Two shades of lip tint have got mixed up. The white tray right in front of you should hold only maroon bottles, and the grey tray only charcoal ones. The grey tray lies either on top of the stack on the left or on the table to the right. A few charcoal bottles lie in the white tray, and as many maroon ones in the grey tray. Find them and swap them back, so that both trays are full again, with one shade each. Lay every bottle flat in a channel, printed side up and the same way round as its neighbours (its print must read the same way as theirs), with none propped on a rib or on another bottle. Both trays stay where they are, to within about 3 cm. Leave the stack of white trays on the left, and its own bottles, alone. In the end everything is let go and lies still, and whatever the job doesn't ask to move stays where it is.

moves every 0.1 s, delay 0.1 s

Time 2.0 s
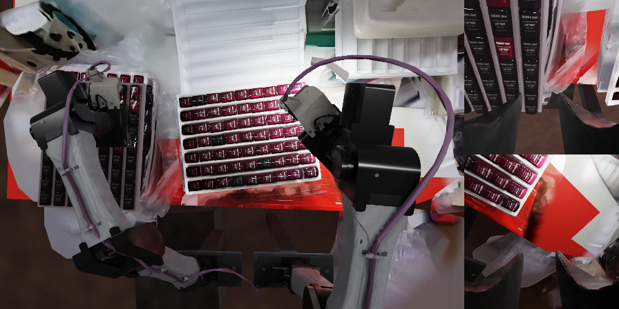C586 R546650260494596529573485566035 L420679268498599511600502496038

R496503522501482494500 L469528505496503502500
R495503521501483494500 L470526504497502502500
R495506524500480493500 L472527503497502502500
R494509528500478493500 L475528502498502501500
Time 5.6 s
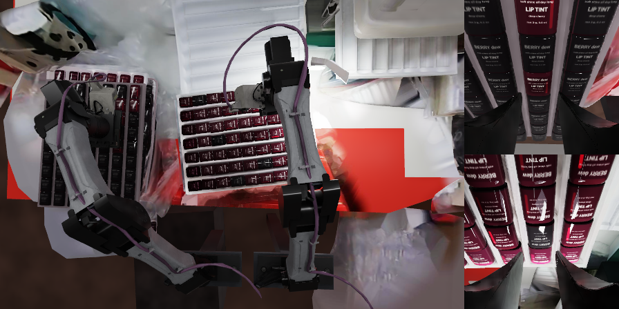C586 R530701293496600501491499600035 L406700268499600501600501494038

hold
hold
hold
hold
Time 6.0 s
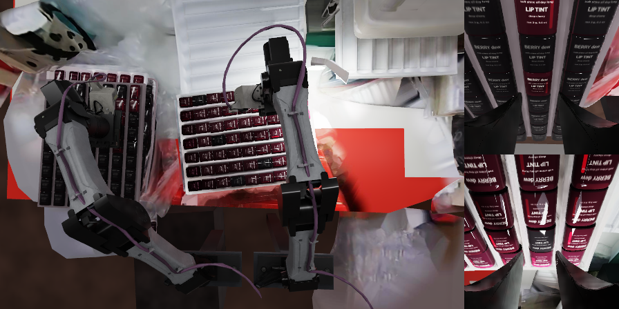C586 R530702293496600500491500600035 L406700268499600501600501494038

R498506502
R497514504500499500500
R497516501498499500500
R499516497496499500500
R500515496496499499500
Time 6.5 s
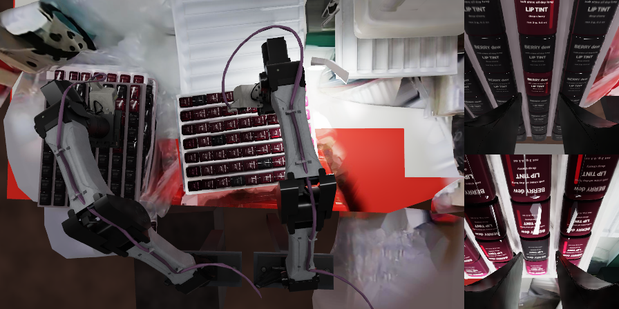C586 R529706295496600500491500600035 L406700268499600501600501494038

R501513496496499500500
R501512496496499500500
R501514496496499500500
R502517495495500500500
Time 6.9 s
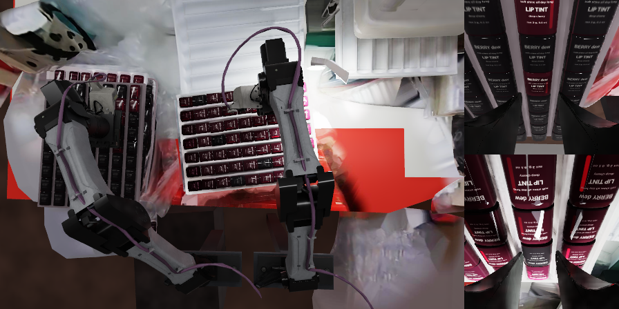C586 R529707294497600499491501600034 L406700268499600501600501494038

R501511496497500500500
R501504498498500500500
R501505498
R501505498
R501505499
R501505499
R501505499
R501505499
R501505500
R501505500
R501505499
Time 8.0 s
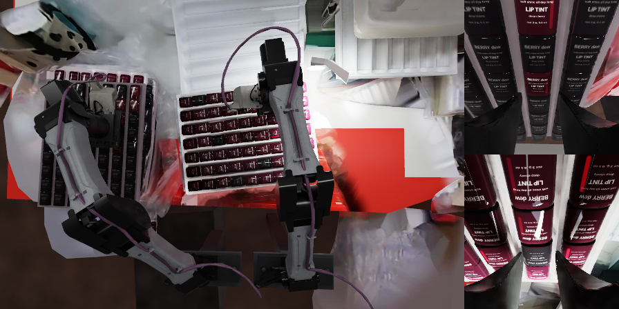C586 R529707294498600499491501600034 L406700268499600501600501494038

R501505498
R501505498
R501505498
R501504498
R501505498499500501495
R501505498499500501495
R500505497498499501494
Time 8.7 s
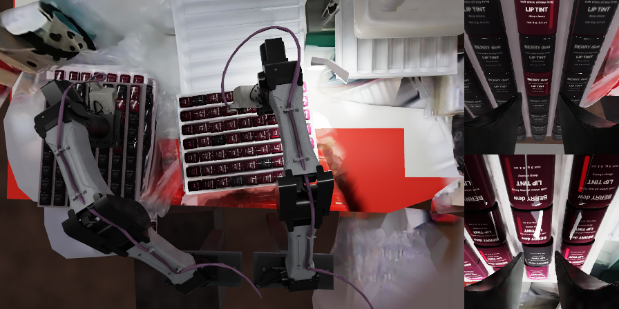C586 R529707295498600499491501600032 L406700268499600501600501494038

R499504496498499501494
R499504498499499501495
R499504498499499501495
R499504497498499501507
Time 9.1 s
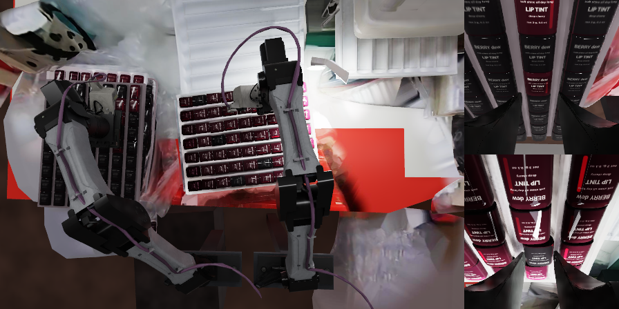C586 R529707295498600499491500600030 L406700268499600501600501494038

R499504497
R499504498
R499504498
R499504498
R499504498
R499504498
R499504498
R499504498
R499504498
R499504498
R499504498
R499504498
R499493500502499501500
R498482503504499501500
R499478500504499501500
R499473500505499501500
R499465501507500502500
R500457501508500502500
R499447504511499502500
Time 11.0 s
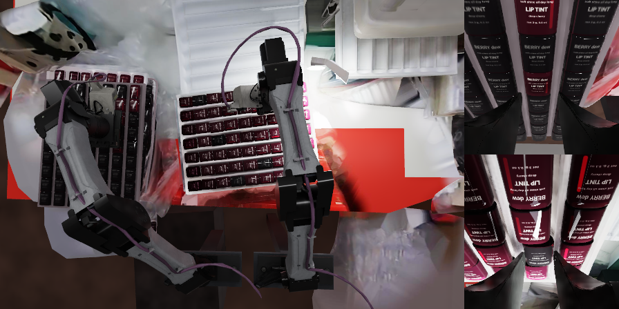C586 R529707294498600499491501600030 L406700268499600501600501494038

R498436510515499502500
R496434502515500503500
R494437492513500502500
R492450476509500502500
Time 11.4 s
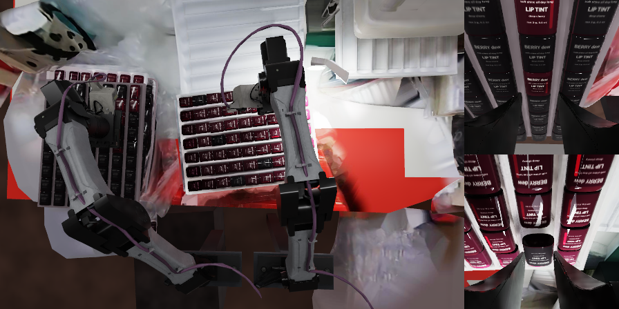C586 R529701294498600502491498600030 L406700268499600501600501494038

R490463466505500502500
R488472464504500502500
R488476464504500502500
R489478465505500502500
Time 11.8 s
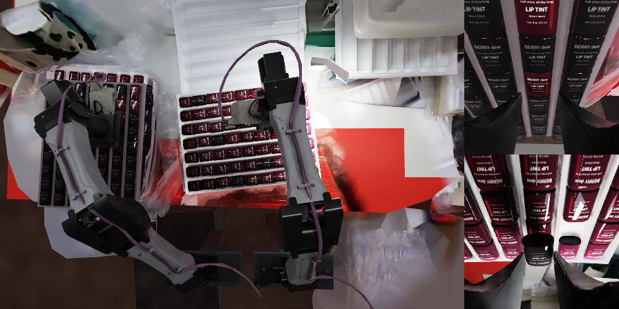C586 R528698281498600497490502599030 L406700268499600501600501494038

R490478467506500502500
R491476478507501502500
R491481487507501502500
R490486494507501502500
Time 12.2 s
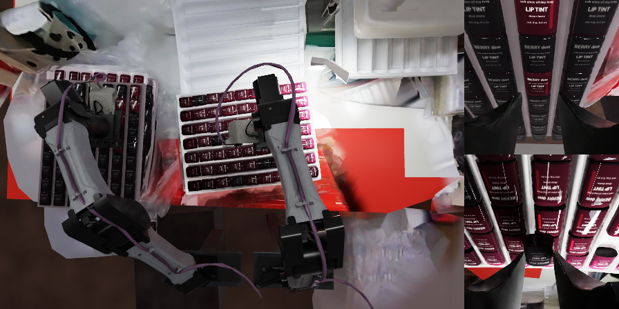C586 R526700270499600494490506599030 L406700268499600501600501494038

R491489494506501502500
R491488495507500502500
R492486498507500502500
R493483499507500502500
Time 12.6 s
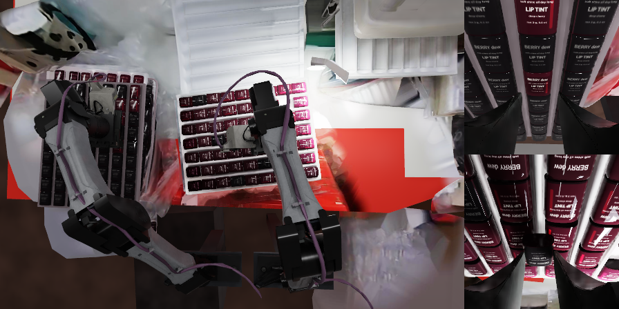C586 R525703267499600493490507599030 L406700268499600501600501494038

R493485500506500502500
R492488500506500503500
R491491499505500503500
R490493499505500503500
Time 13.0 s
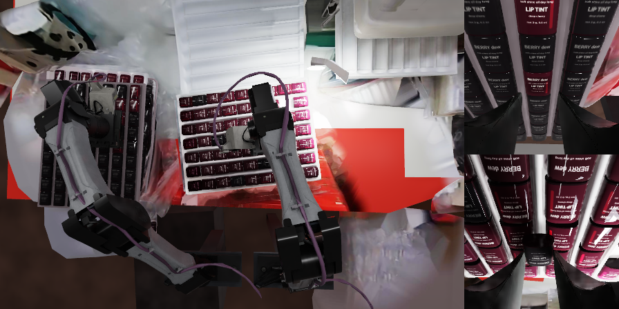C586 R525703267500600494490506599030 L406700268499600501600501494038

R490495499504500503500
R490494499504500504500
R490494498503500504500
R490494498503499504500
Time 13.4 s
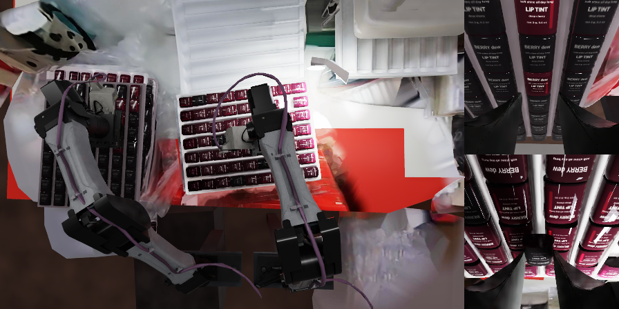C586 R525704267501600495491505599030 L406700268499600501600501494038

R490494498503499504500
R490494498503499504500
R490494498503499505500
R490494498503499505500
R490494498503499505500
R490494498503499505500
R490494498503499505500
R490494498503499505500
R490494498503499505500
R490494498503499505500
R489485500505499505500
R489477502508499506500
R489472501509499506500
R490467499509499506500
R490460502511499506500
R492453506514499505500
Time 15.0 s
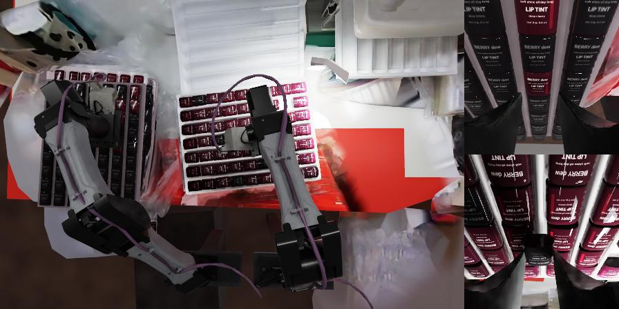C586 R524702267499600497491503600030 L406700268499600501600501494038

R497467504508500504500
R502481502503500502500
R504491502500499501500
R499495506
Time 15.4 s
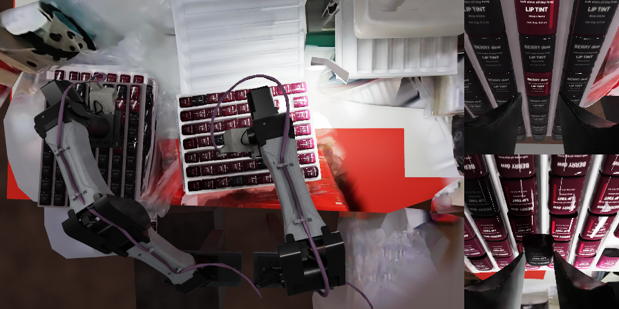C586 R524699265498600497491503600030 L406700268499600501600501494038

R496495509504499502500
R494491511506499502500
R493490510506499502500
R493491510507500502500
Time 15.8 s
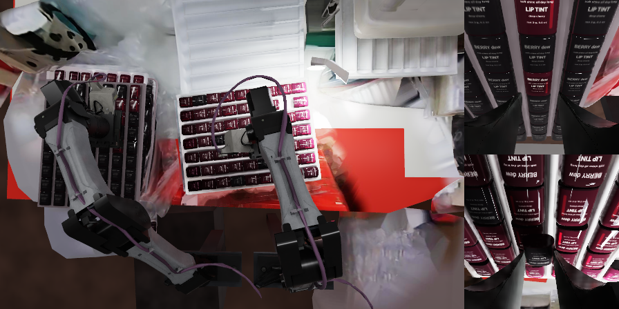C586 R524703264499600493490507599030 L406700268499600501600501494038

R493493509506500502500
R493495506505500502500
R493497504504500502500
R493496503504500502500
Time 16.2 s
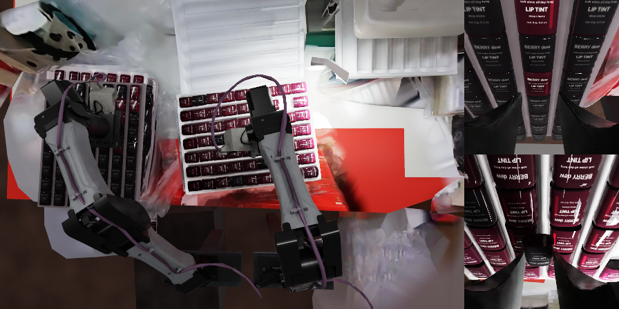C586 R523703266499600495490505599030 L406700268499600501600501494038

R494496501503500502500
R494496500502500502500
R494496500502499502500
R494496500502499502500
R494496500
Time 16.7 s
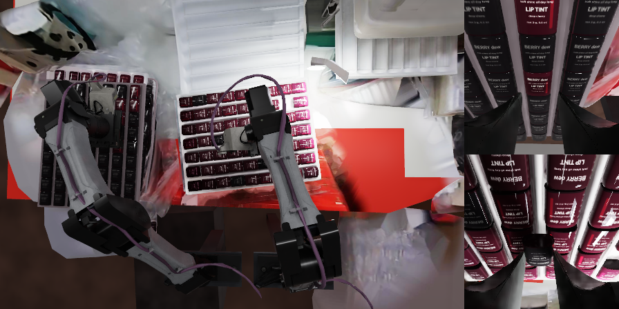C586 R523703267499600496490503599030 L406700268499600501600501494038

R495496499
R496496499
R496496499
R496496499
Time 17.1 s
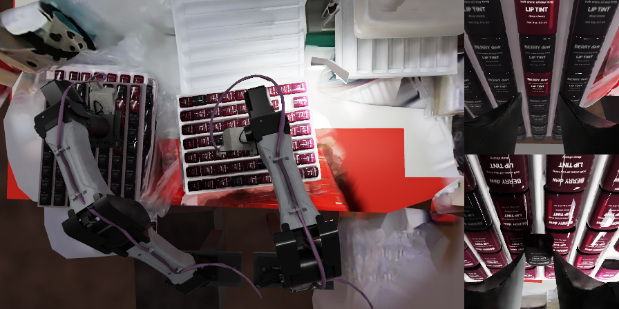C586 R523703267499600497490503599030 L406700268499600501600501494038

R497496499
R498496500
R499497500
R500497501
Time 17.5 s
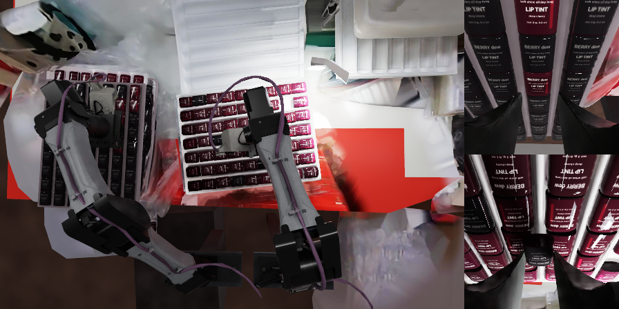C586 R522703266498600497490503599030 L406700268499600501600501494038

R501497501
R502497502
R502497502
R502497502
R502497502
R502497502
R502497502501501499516 L499504499
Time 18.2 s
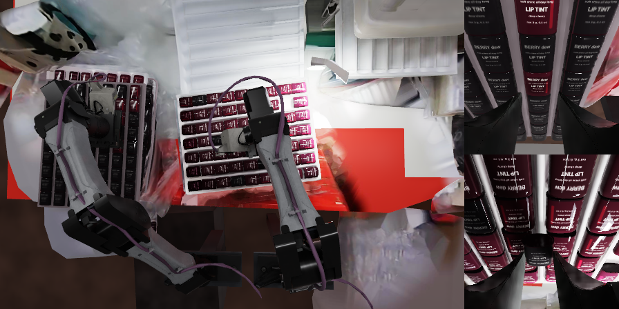C586 R521703266497600497490503599030 L406700268499600501600501494038

R502497502501501499516 L498509498499500499500
R502497502502501499510 L499515498497500498500
R502497503 L499522498496500498500
R502490503503500500500 L498520499497500498500
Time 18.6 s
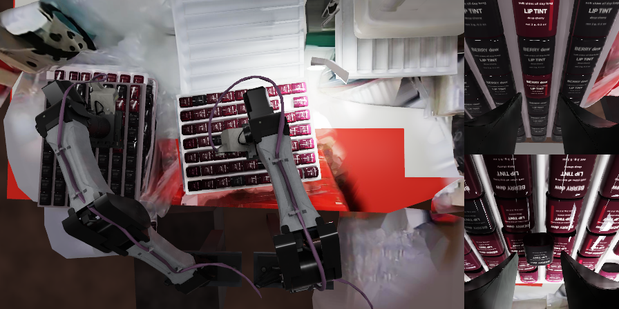C586 R521703266497600497490503599046 L407702267500600499600500494038

R501484504505500500500 L497512501
R501482503505500500500 L497503503502500500500
R502484501504500500500 L497499504
R502486500503500500500 L497499503
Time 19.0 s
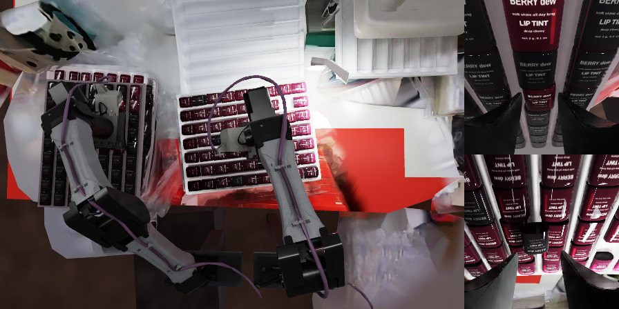C586 R521699267495600502490497599046 L406705267500600496600499493038

R502486499503500500500 L498499503
R502482503505500500500 L498499503
R501478506506500500500 L498499503
R514483506504504500500 L497499503
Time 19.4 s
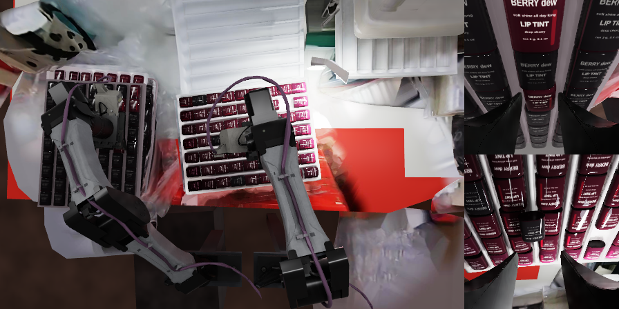C586 R521694268494600507490493599046 L406705267500600497600499493038

R526486507502508499500 L497499503
R538489508501511499500 L498499503
R546490508500514499500
R541492507500512499500
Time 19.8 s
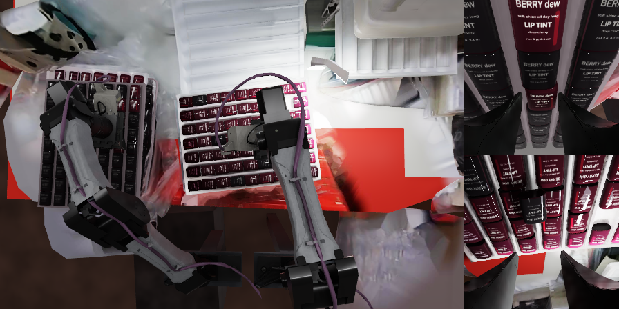C586 R528690267495600507497493600046 L406705268500600498600500494038

R539492505500512499500
R541493502500512499500
R543493501500513499500
R544492498500513499500
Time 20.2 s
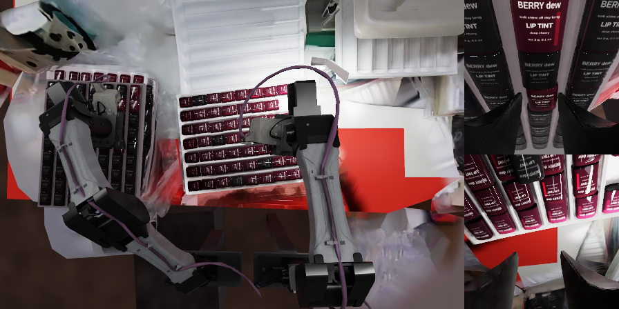C586 R541688267496600506511495599046 L406705268501600498600499493038

R544490497500513499500
R543491496500513499500
R543490494501513499500
R543490492500513499500
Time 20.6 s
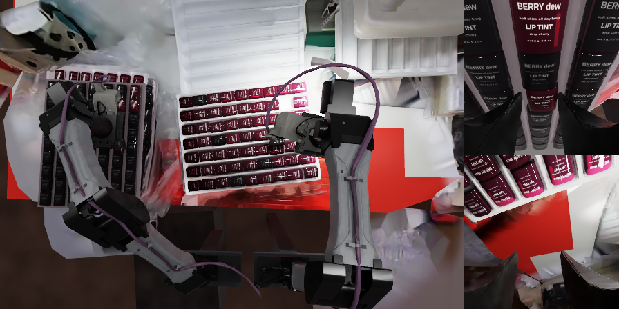C586 R554686264497600505526496597046 L406705268501600498600499493038

R542490490500513499500
R542489490501513499500
R542490487500514499500
R540489486500513499500
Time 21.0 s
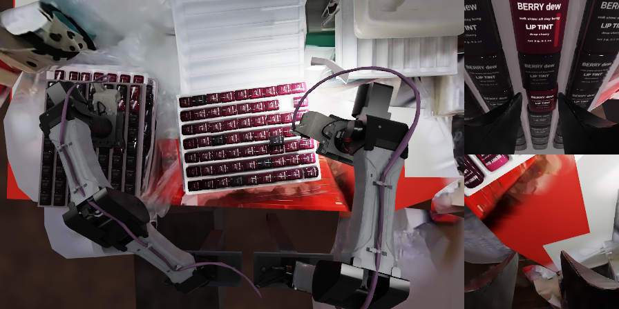C586 R567684259497600503540498592046 L406705268501600498600499493038

R540489484500513499500
R540490482500514499500
R539491481500513499500
R538490479500513499500
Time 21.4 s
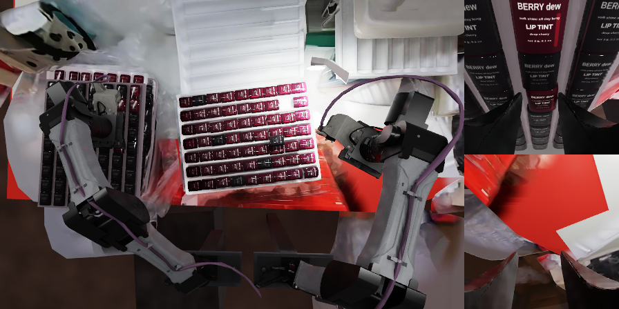C586 R578682253497600502553500585046 L406705268501600498600499493038

R537490477500514499500
R536490477500513499500
R535490475500513499500
R532490475500513499500
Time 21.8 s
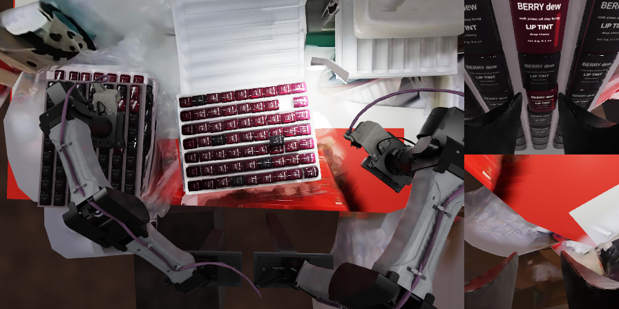C586 R589680244496600501566502576046 L406705268501600498600499493038

R530491476500512499500
R522492484500508498500
R519493487500507498500
R516494488500506499500
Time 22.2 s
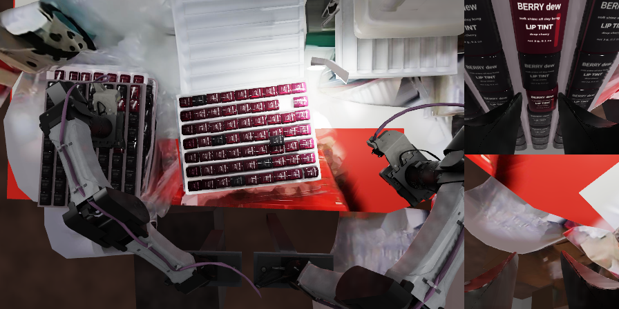C586 R596678237496600501574503567046 L406705268501600498600499493038

R518493487500507498500
R517494488500506498500
R514494491500505498500
R512495493500504498500
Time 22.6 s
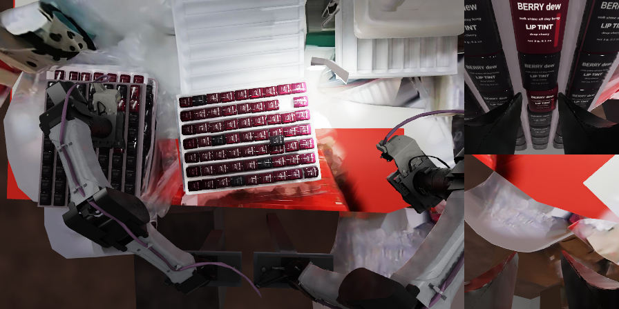C586 R599677233495600501578503563046 L406705268501600498600499493038

R512495493500504498500
R512495492500504498500
R513494491500504498500
R512494492500504498500
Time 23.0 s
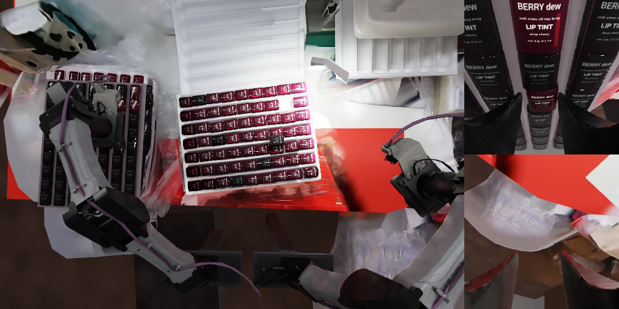C586 R601677231495600501579504561046 L406705268501600498600499493038

R511494495500503498500
R509495497
R508495498
R508496498
